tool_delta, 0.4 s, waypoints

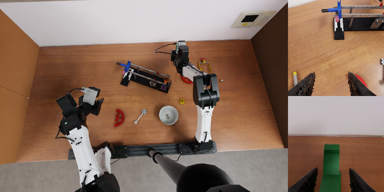R 226 881 619, -2 50 86, 100 0 3, 40. L -229 729 229, 28 67 69, 93 -1 -38, 41. Camera 949, 0 95 31, 100 0 0

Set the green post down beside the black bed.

R501499500501501500460 L500500500500500500499
